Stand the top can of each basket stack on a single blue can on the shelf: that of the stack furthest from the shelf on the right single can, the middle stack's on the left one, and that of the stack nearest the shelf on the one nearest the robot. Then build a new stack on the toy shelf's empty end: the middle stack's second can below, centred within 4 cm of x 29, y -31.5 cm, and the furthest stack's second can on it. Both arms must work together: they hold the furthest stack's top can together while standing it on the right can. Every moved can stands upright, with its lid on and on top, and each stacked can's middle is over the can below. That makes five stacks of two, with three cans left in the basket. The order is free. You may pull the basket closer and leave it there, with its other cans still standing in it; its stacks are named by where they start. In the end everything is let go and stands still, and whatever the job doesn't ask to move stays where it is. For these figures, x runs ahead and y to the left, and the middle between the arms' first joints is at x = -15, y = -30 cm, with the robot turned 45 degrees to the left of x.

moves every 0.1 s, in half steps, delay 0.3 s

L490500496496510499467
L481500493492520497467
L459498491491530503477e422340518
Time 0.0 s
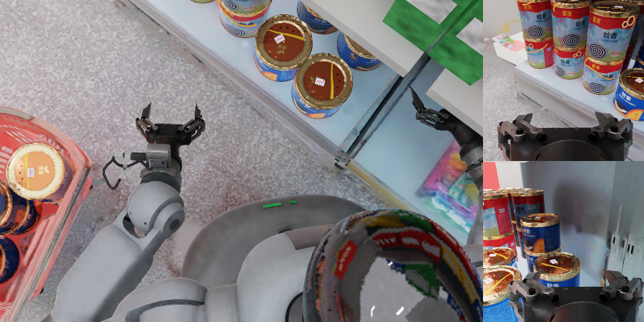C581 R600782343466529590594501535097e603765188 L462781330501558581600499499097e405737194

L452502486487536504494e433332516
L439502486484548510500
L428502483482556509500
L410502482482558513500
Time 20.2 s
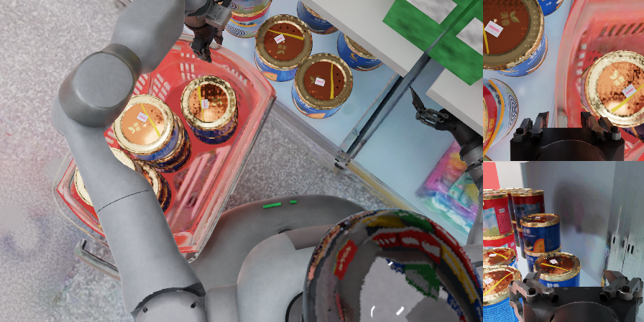C581 R600782343466529590594501535096e603765188 L484815365514599491455499411046e440695302

L495494517
L493488503502498500540
L492480487500500500540
R494500497e530482487 L492460474498500498528
R488502496e537476484 L494444473499498496509
R445512479502496498500 L478452448494486487500
R410516466506496501500 L462474417489478478500
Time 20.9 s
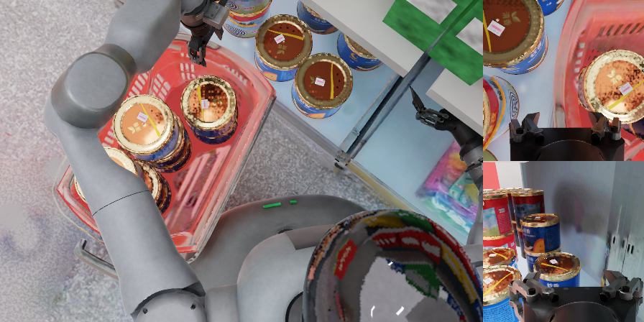C581 R601782343467528590594501535096e603765187 L483812364515599492455500411080e436693300

R378516463503494505500e491470456 L452482407490476476500
R367508469501492504500e513470468 L462472419492478476500e415480424
R354498475500486502500 L472456435493482481500e434474431
R355490483500486502500 L470450447494484485500
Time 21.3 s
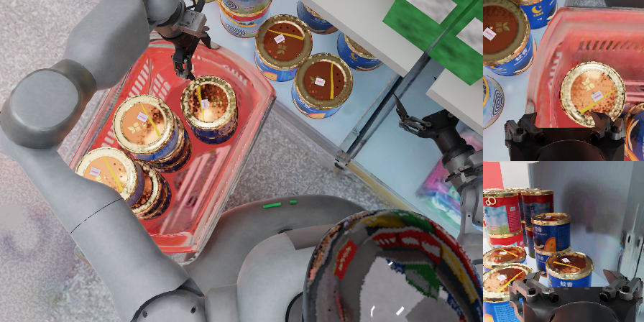C581 R589785339466526590594499535096e603761182 L476803353526596490466500406085e422687290

R356482491500488502500e520508517 L476442458496486485500
R357480494500488502500e532514531 L476438462496486485500
R352480489500482500500 L477436466498486486500
R354480491500484502500 L477438468498486488500
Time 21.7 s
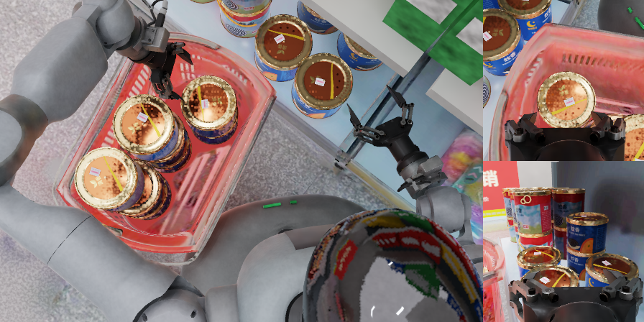C581 R563785335460527588591500541096e603758179 L469794341540591491480499402085e407683275

R358480490500484502500e503536555 L472444461498486488500
R357480486500482502500e512536565 L466450458500484488500
R356488475498476500500 L453464450500480490500
R359492470498474502500 L450472444500480490500e467508398
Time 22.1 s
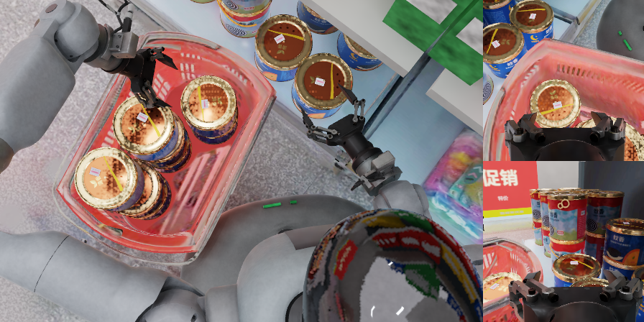C581 R535782334452527584587500550096e605763187 L464781334550587494490499400085e398681260

R362494464500472502500e497532568 L437488435499478492500e472520384
R363498458500468500500e502530579 L430496430499474492500
R366504449500464498500 L419512421499472492500
R371504445500462500500 L416520418501470492500
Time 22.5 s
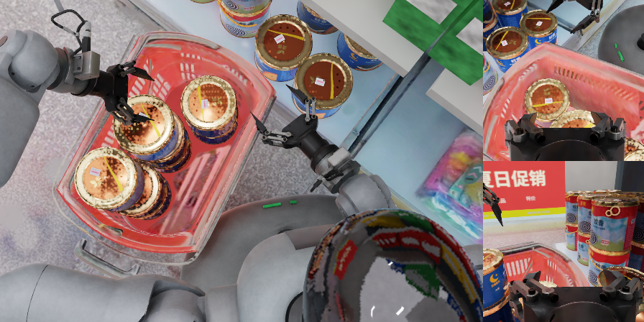C581 R507779329440528575578500563096e604771199 L453773325556583502505499400085e391683239

R373506444500462502500 L412524415501468494500
R375506444500464500500e484520589 L414522418501468494500
R374508440500466502500e478518588 L419520424503468494500
R377508434502466502500 L420520427503468496500
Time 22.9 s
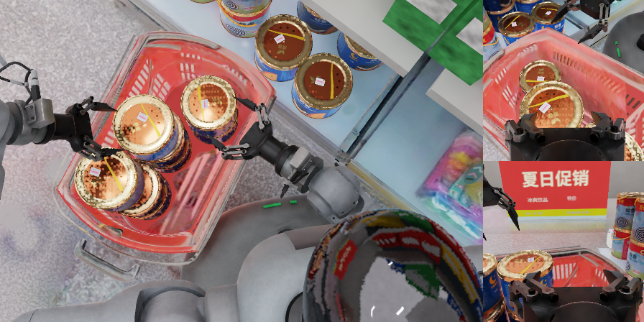C581 R481779319423527557560500580096e602776214 L435776308559580515526499403085e389695210

R379514430501472504500 L434514433500468498500
R383510433503480509500 L443508438500468500500
R399512435503484509500e462506535 L459504449498474502500e537490435
R416510444501488508500e472502538 L470502457497478504500e528480450
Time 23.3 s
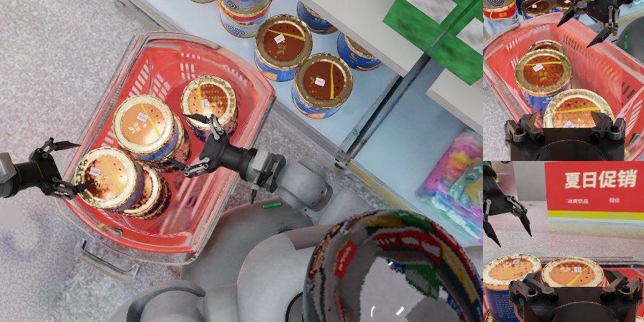C581 R456780308411525538539500592096e597779229 L418780293556578529548499412085e398708185

R438510458501492504500 L480500471497484504500
R468508473e492500523 L493502483500492500500e513502482
R475502482502496502500e497498530 L494500489500494500500
R483504489 L493502491
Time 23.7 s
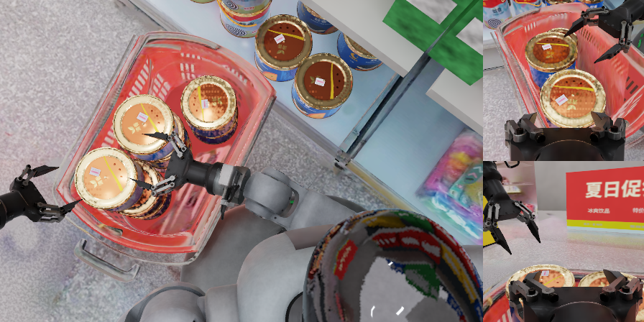C581 R437781297406519529530501595096e589780236 L409781284548579538563499423085e405709172

R491506491 L497502495
hold
hold
hold
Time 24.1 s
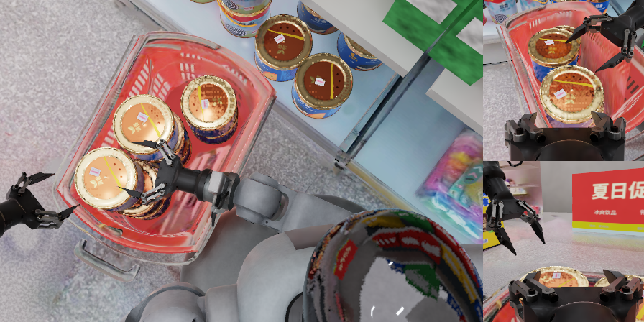C581 R433782293405518527528500596096e588780239 L408781282547579540567498425085e408710169

R502510490498500498500 L505512495
R505520479499500496500 L509520491502500498500
R505516481e517496519 L509516491e507504493
R508524473499498494500e523496522 L512524490
R507518481501498494500e519496523 L507518495e505504495
R504510486e514496525 L505508495e502502498
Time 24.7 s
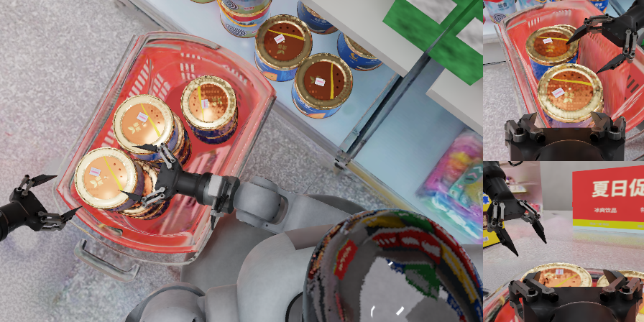C581 R433784291406519527528501596096e589780239 L409783281547578541567499425085e408710168

R507516481499500496500 L509516495502500498500
R508544473499498494500 L511544492
R507562471499498494500 L512562490
R502564488e506498513 L509554497e488492510
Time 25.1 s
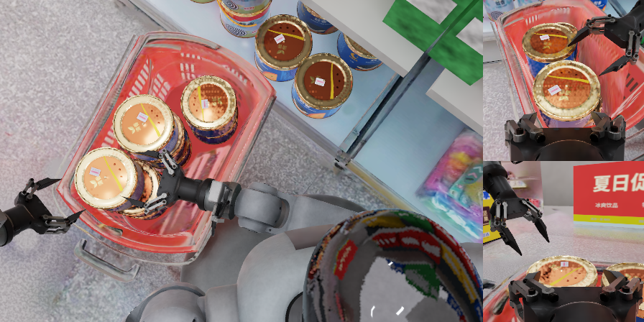C581 R434787288406522527528501596096e592780243 L410786280547578541567499426085e409711167

R495556495e501498520 L508546503e486490514
R490540502 L509534506
R488528502 L511524508
R486506498 L513508508500502498500
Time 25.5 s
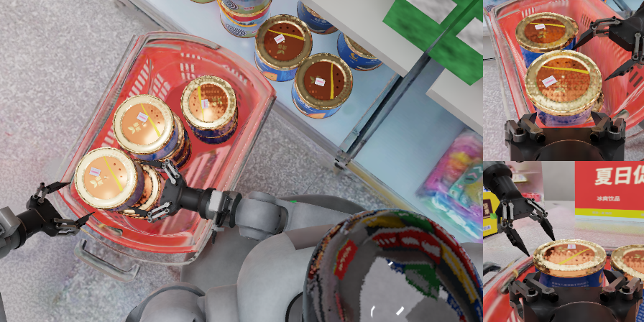C581 R434796284407525527528500596096e593779243 L412797279548577542567499426085e409711168

R487498492498498500500 L515500504
R489492490498498502500e498496524 L517496505503502496500
R492492489e502496527 L520494503
R494494485 L518494503
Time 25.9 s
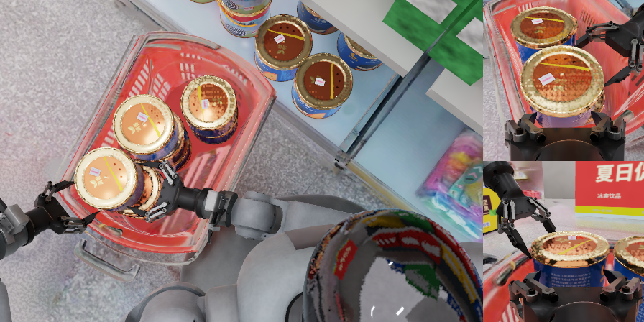C581 R433801285407525527527500596096e592779245 L414801280548577541567499425085e408711169

R494494485 L518494503
R494494485 L516494502
R494492485 L516496502
R492492485 L516496502
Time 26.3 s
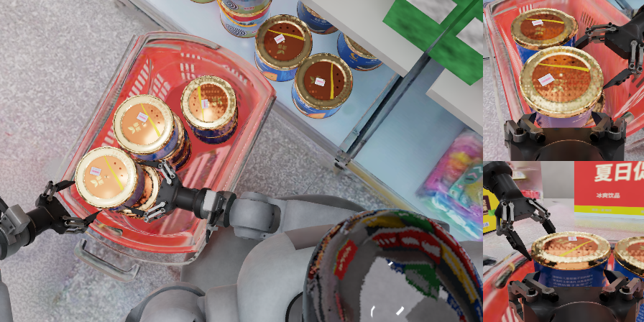C581 R432800285407526527528501596098e592779249 L415800280548577542567499426086e408711169

R492492487 L516496502
R494494487 L516494501
R494494487 L516494501
R493492483500494502492 L518494503501506496492
R491490480499494504492 L522494503501506496492
R493476481499494504493 L526482502503504494493
R493460479499492504495 L532472501506502491500
R499442480499488506495e513492530 L538456500506500489500
R501430482501486508495e518490537 L542444501508498489500
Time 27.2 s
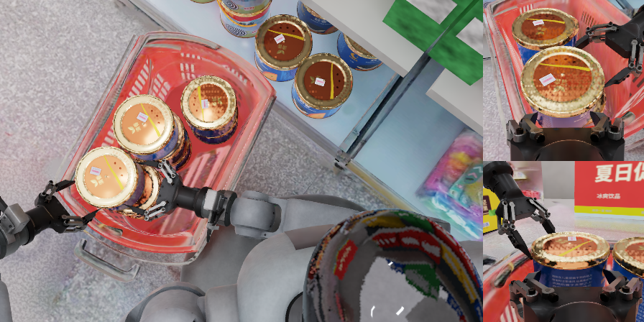C581 R432800285407525527528500596095e592779250 L415800281548577542567499426081e408711169

R502418476502482510505 L544430493507494491500
R503410470500478512500 L543422484507490491500
R503394468499474516500 L547406483509486491500
R505386466501472516500 L548396481509484491500
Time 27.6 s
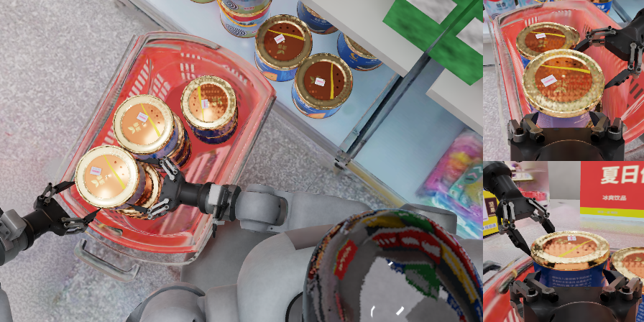C581 R434794285406525522522500597095e595777255 L417793280549574547571498429079e413711163

R509382469501470518500 L553390486509484491500
R514384474501472520500 L556392491509484493500e573474449
R531400495500478524500 L573404513509490493500e552482466
R549412512500482526500 L588418534509496493500
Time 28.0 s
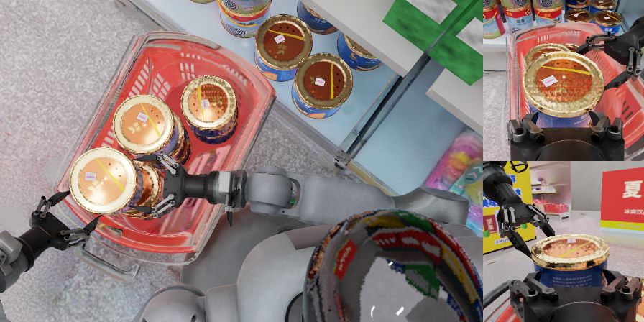C581 R437776282402518507507501600095e600774262 L420776274543570557581498441080e426710151

R562440530498490524500 L598440558509504495500
R568458541498496524500 L603456569509510495500
R570480545499500522500 L604470575509516493500
R569494547499504518500e538498463 L602478575509518493500e426494547
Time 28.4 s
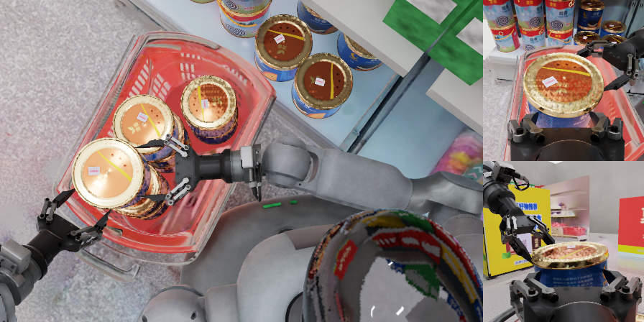C581 R445760287400502496496501600095e607770268 L429760277538567564587498451080e435708146

R566502547499504518500e531502460 L600484574507518493500e414484557
R564502544499504518500 L596490570505518495500
R559502540499504516500 L593490563505518495500
R558502533500504514500 L590488559507518493500
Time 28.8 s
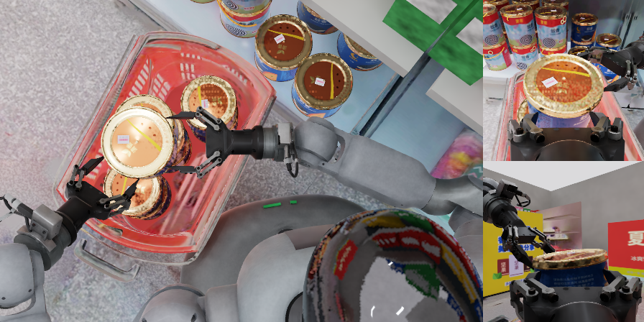C581 R460756301401487500500501600095e616767264 L444756292542564565585499447080e425710153

R554506529500504512500 L589490552507518491500e429476578
R555506525502504510500 L590490549506516491500e430466582
R554506519503504509500e513502472 L587494542505516493500
R552504516503504509500e511504469 L587492540505518493500
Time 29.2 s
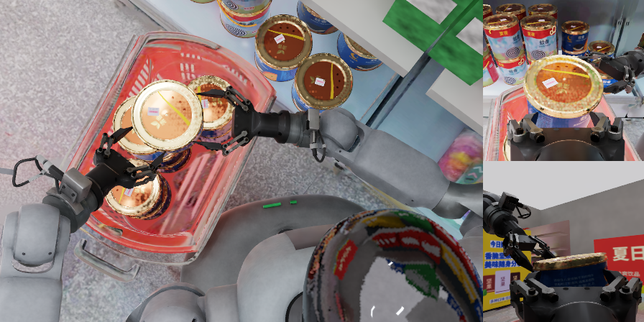C581 R473756314403476507507502600095e622767259 L457757306547561563580499441080e409710167

R552500516503506509500 L585490538507518491500
R554500515503506509500 L587488536507518491500
R555502509501504506500 L588492530506518491500
R555502509501504506500 L589490528507518491500
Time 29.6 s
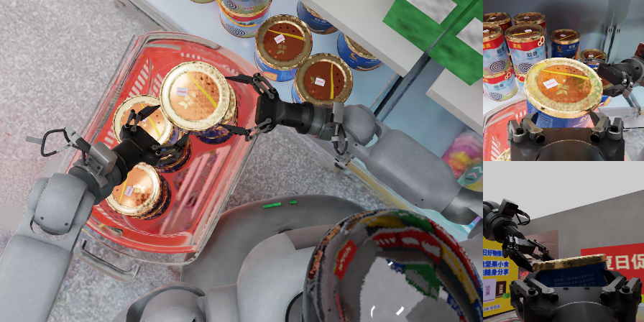C581 R487758323406469515515501599095e625766255 L469758316554558561576499435080e397704184

R556502505503506505500e512500463 L589492526508518489500
R554504504503506505500e507504459 L587492524506518489500
R556502503504506503500 L588492520506518489500
R557502501504506503500 L590492520508520489500
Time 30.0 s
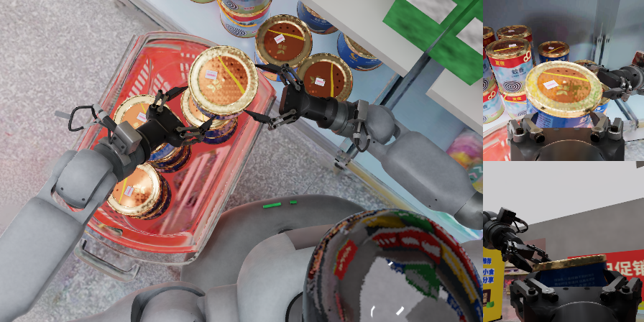C581 R500758330409465522523502597095e630764251 L483758324561553559570499429080e390698204

R557504499504506501500e512498459 L591494516506520489500
R555504497502506500500e505502454 L589494514506520489500
R555500497502508500500 L591492514508518489500
R557498499504508501500 L591490514508518489500
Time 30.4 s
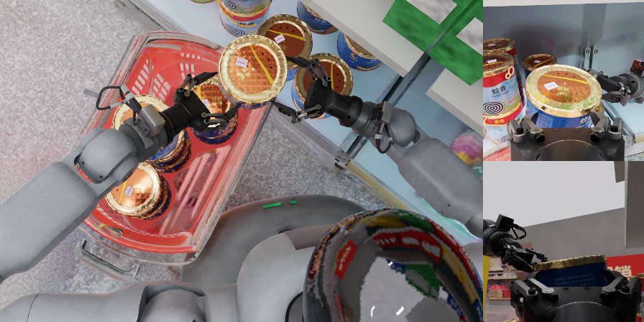C581 R515759335412462530532502595095e634763244 L497759331569547555563498422080e388689226

R557498497504508501500e504498460 L593490511506520487500
R557500497502508500500e497504455 L592492510506520487500
R555500499502508500500 L592492510506520487500
R555498500502506500500 L592490510508520487500
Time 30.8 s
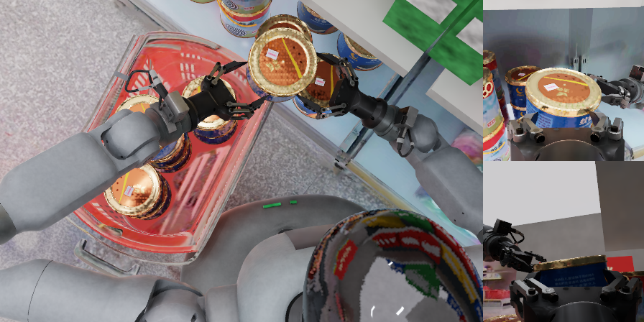C581 R528761338415462537540502592095e636761237 L509760335576542551556498417080e391685245

R555500499502506498500e494502463 L594490509506520487500
R555502499503506496500e484510457 L594492507506520487500e552510583
R555502500502508498500 L594490509506518487500e556512580
R552504502502506498500 L592494508506518489500
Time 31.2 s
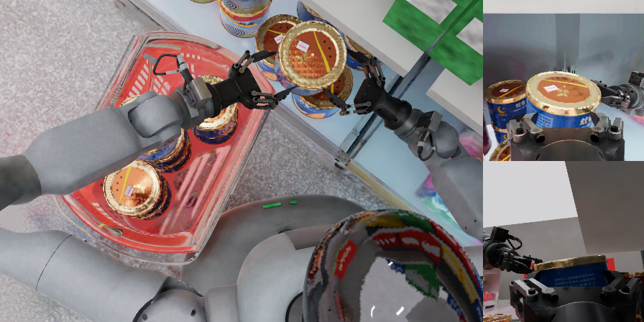C581 R543761341420461545548502588095e638760230 L524760340583534544548498412080e398687263

R550506504501504496500 L592494508504518488500
R549506508501504496500e483510479 L592494510504518488500
R549508510501504494500e475518480 L592494510504518488507
R549510512499504496500 L591494512504516488500
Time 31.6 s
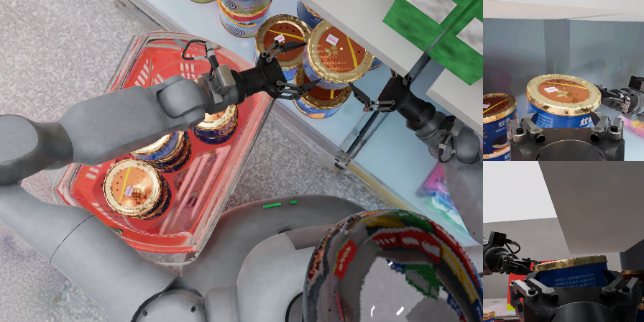C581 R559763344424462553556502583095e637760223 L540762346589527537539497408080e409691279

R548512516497502493500 L591496512504514488500
R546516519497500491500e496504510 L591498514504514490500
R542520529496496489500e496506526 L586502520503510492500
R539522536494494487500 L585504526503506494500
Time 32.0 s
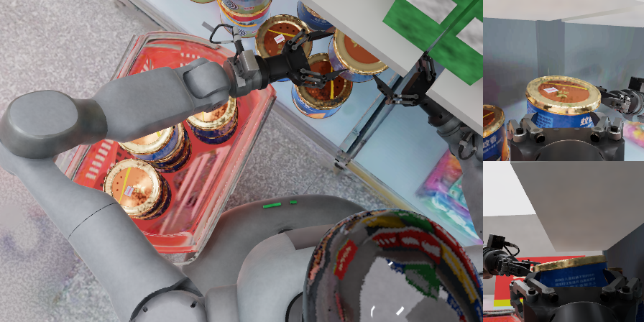C581 R573765349427465558562502579095e636761222 L554765352593521531533497406080e421697290

R528528541491488482500 L575510526500502498500e571510537
R520530542489486482500 L565510526500498500500e568502533
R510530538490486484500 L557510521502498500500
R507530531492486485500 L554510517500500500500
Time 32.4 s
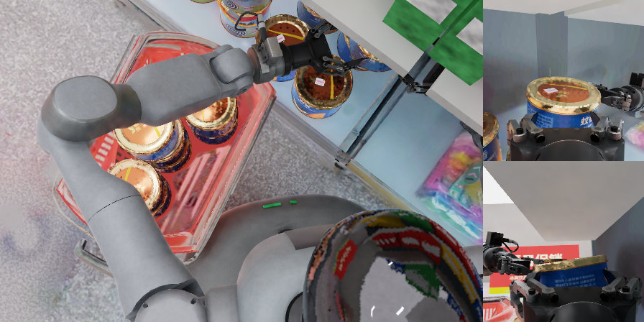C581 R585769358425473561562502578095e637761227 L566769360593520531532497405080e433703297

R501526522494488487500 L547506507500502500500
R498518516495490491500 L546496503500502498500
R489512504497492495500 L538488492
R485506494498492498500 L533482483501506496500
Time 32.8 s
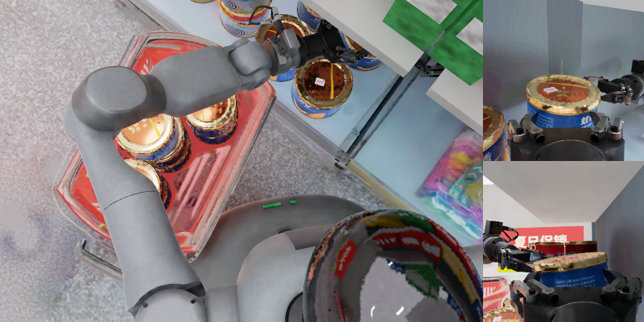C581 R590774366420484558558501581095e640758238 L572775368591522535537497407080e442704302

R481502489500494500500 L529480480501506496500
R481500489 L529480480501506496500
R481500491 L529478480501506494500
R481498491 L529478480503506494500
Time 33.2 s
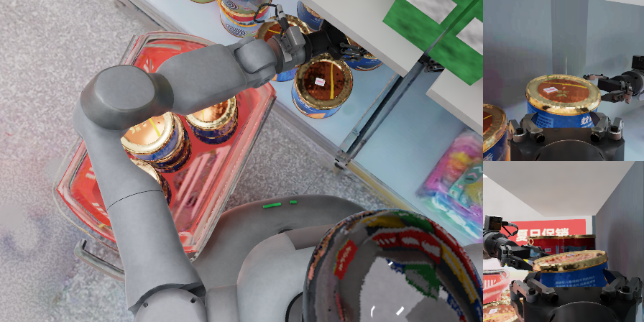C581 R592776369418489556557501582095e641757243 L574777370590524537539497408080e445706303

R481498491 L529478480503506494500e513492506
R479498491 L529480480501508496500e513492506
R479498491 L529480480501508496500
R479498491 L529480480501506496500
R479498491500494500500 L529480480501506496500
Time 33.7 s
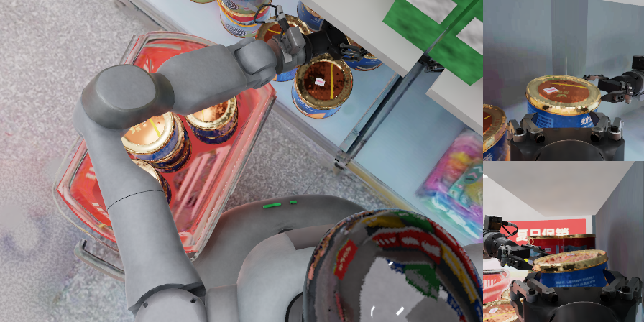C581 R592777369418489556557501582095e641757243 L574777370590523537539497408080e445705303

R479498491500494500500 L529480480501506496500
R479498491502494500500 L529478480501506494500
R479498491502494500500 L529478480501506494500
R479498491502494500500 L529478480501506494500
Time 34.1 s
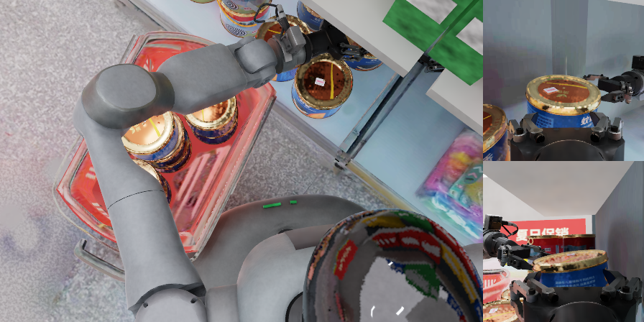C581 R592777369418489556557501582095e641757243 L574777370590524537539497408080e445705303

R480498489 L529480480501508494500
R480498489 L529478480501508494500
R479498491 L529478480503506496500
R479498491 L529480480501506496500
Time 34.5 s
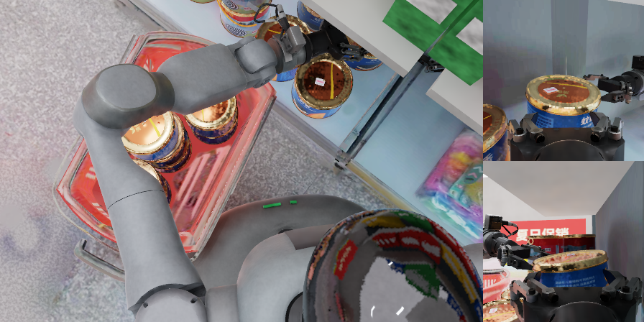C581 R592777369418489556557501582095e641757243 L574777370590524537539497408080e445705303

R480498489 L530480478501506496500
R480498489 L530480478501506496500
R480498489 L530480478501506496500
R480498489 L530480478501508494500
